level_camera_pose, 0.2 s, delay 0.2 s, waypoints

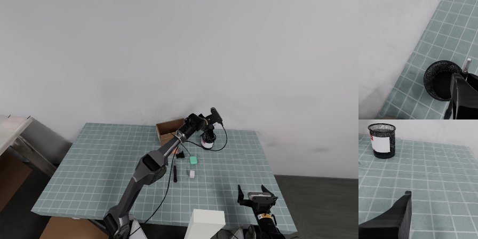R 356 753 284, 6 32 95, 99 -10 -3, 100. L 193 667 580, 49 72 49, 42 30 -86, 7. Camera 896, 2 72 69, 100 -3 0
R589688321506532595599490497100 L548667395549572549542530414007

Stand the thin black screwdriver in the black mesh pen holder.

L552669407560558556572493431000
